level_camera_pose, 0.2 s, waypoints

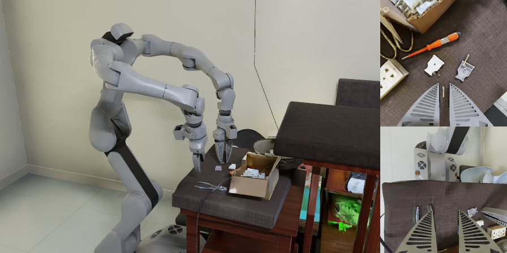R 44 733 1525, 11 93 36, 32 -38 87, 54. L 164 803 1713, 0 100 0, -93 0 -38, 20. Camera 823, 0 34 94, 100 0 0
R511683631511593536532462587054 L541701678500600500407500462020

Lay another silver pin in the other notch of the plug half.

R511683631511593536532462587055 L542701678500600500407500463021
